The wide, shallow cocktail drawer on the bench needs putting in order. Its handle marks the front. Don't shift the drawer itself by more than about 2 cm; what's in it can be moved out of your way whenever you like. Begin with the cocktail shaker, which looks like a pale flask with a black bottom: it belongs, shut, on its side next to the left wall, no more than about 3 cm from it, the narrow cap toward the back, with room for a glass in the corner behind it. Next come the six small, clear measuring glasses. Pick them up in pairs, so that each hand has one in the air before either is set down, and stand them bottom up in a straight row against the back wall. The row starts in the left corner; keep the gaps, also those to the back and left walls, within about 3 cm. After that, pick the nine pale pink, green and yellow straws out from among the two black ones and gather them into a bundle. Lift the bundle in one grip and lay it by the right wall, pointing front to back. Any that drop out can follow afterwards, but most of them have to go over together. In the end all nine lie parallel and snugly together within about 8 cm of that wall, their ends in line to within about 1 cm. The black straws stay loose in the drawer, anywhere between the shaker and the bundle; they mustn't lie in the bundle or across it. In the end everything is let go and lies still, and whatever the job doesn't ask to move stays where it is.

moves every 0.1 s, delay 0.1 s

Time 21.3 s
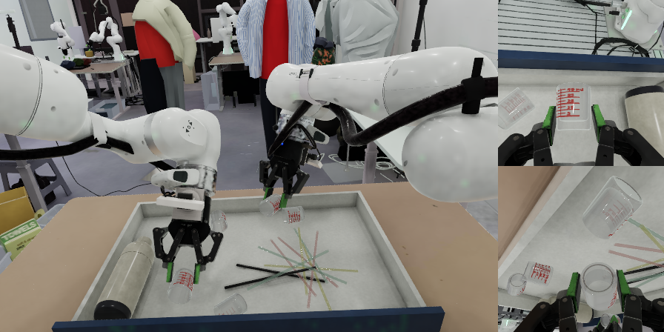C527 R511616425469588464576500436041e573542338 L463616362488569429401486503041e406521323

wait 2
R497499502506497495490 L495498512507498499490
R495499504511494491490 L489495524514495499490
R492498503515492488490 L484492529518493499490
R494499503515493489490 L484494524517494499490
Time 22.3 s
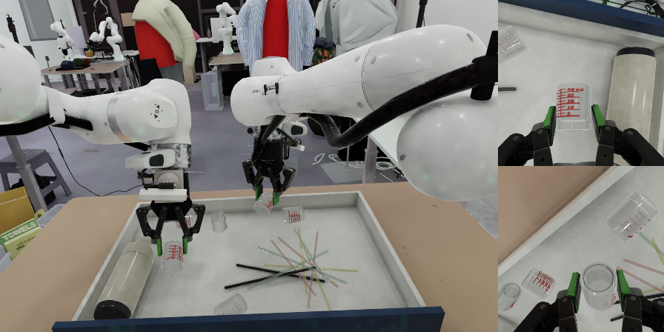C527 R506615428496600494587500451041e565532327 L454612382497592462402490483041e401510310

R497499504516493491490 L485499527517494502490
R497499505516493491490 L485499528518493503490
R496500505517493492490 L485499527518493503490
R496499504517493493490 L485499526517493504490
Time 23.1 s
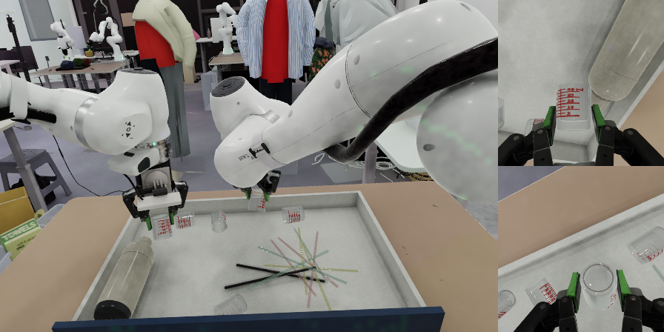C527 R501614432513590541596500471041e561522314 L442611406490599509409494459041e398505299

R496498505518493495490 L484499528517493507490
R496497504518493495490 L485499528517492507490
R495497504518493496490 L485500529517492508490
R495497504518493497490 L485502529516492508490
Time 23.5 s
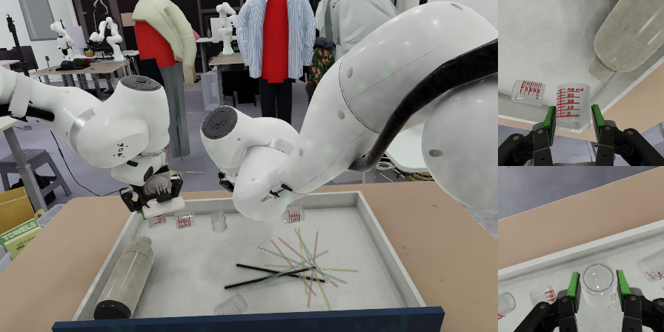C527 R498613434513576564598499481041e558520309 L436610417477593530415496448041e398506300

R495496506518493497490 L485502530516492509490
R494497505519492498490 L485502531516492509490
R494497505519492498490 L485502530516492510490
R495499505518492499490 L485502530515492511490
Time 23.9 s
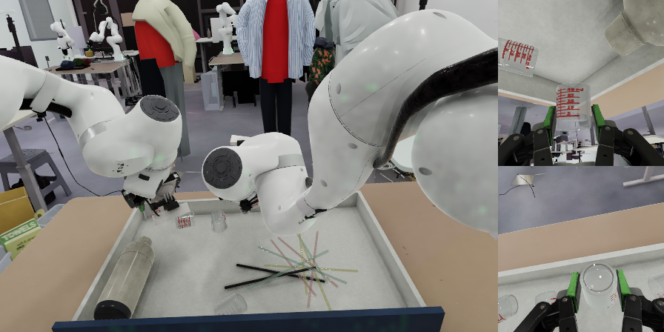C527 R496612436507557582600499492041e554521306 L430611430462580546422499437041e400509307

R496506505514495499490 L488509524512493509490
R496515503510496500490 L492516519509495507490
R498524502505499500490 L496525509505498503490
R499525502 L498528504
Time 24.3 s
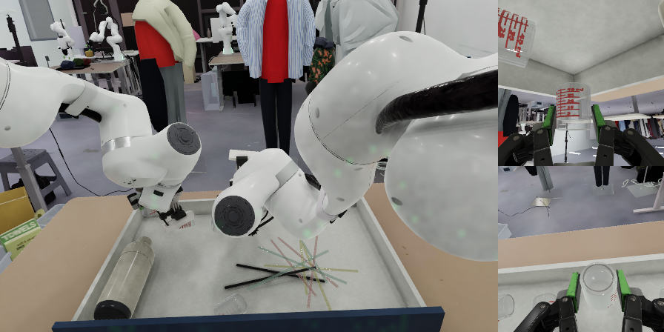C527 R494618437502545589600500497041e550524305 L426618437450569552427499431041e403514314

R500520502 L500524500
R499515502 L499517500
R499508502 L501510500
R500506502 L501507500
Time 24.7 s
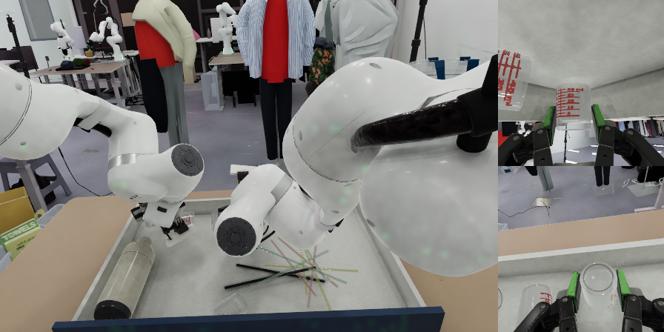C527 R494625437503545589600500497041e546527307 L426626437450569552427500431041e404516318

R500503502500499499515 L500504500500500500514
R500500501500499499515 L499501501500500500514
R500500501500500500515 L500500500500500500514
R500500501501500500508 L500500500500500500508
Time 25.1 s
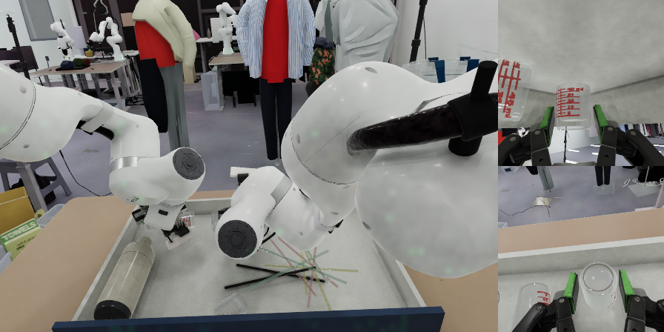C527 R494626437502545589600500497055e546528308 L426627437450569552427500431054e405517319

hold
hold
R500490500 L500491499
R500480500 L500481499
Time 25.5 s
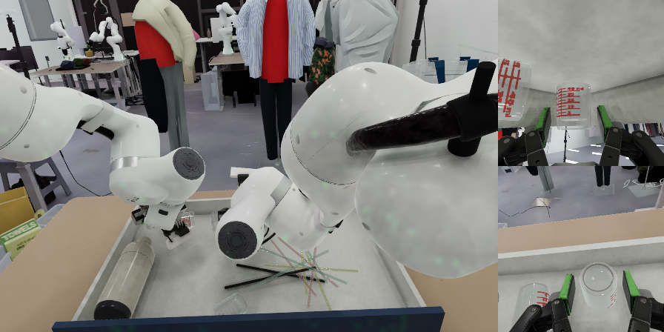C527 R494625437502544590600500497055e547527307 L426626437450569553427500431054e405516318

R501468499 L500468499
R502465499 L500464498
R502479499 L500479498
R502495499 L499494499
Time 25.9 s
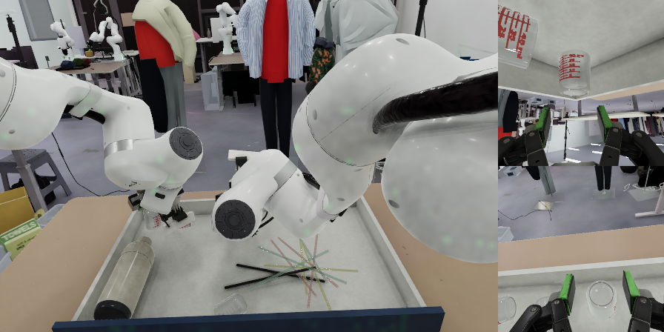C527 R494612437502543590600500498055e550523305 L426613437450569553427500431054e404513314

R502505499 L499505499
hold
hold
hold
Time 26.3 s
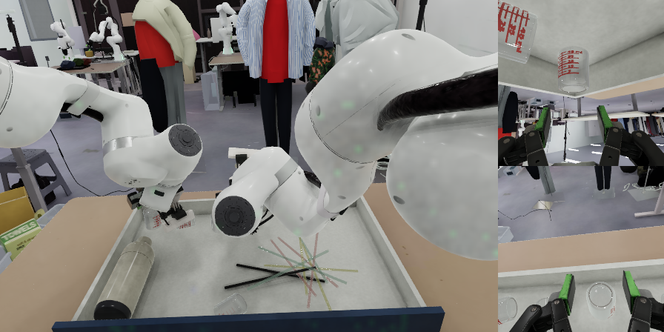C527 R494613437502544590600500498055e551522305 L426614437450569553427500431054e403513313

hold
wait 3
R513498493496503500500 L513501498498504498500
R527496487492506500500 L526502496496509496500
R536493482490508500500 L531502493494510495500
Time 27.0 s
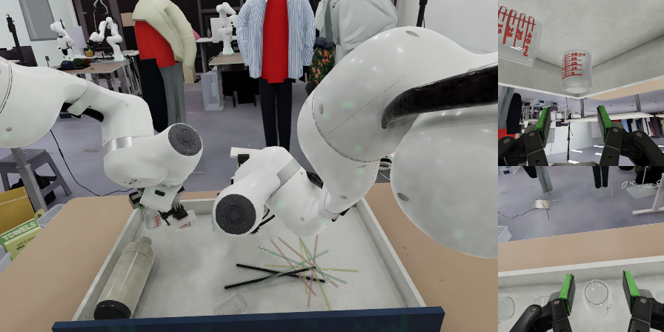C527 R499613435506548587600500493055e553520304 L432615437456572554423500436054e403513313

R521495490495505500500 L515501495496505497500
R518499490495505500500 L516502496496506497500
R523499488493506501500 L524503496495509497500
R534494483491507501500 L532503494493510495500
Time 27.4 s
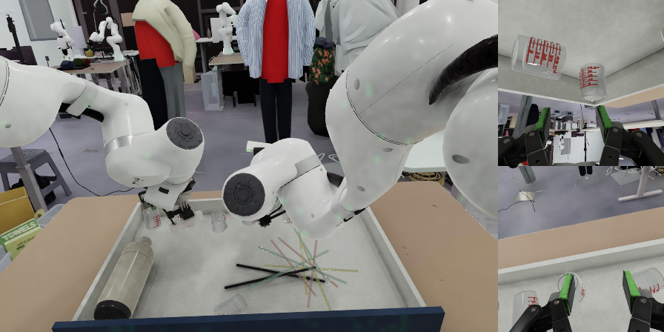C527 R509612430513556582599500484055e560515300 L441616435465577554416500446054e403512312

R521493489495504501500 L517501497496505498500
R519498490495505501500 L518502498496505498500
R523500488493506501500 L524504496495508497500
R534494484491507501500 L533504494493510496500
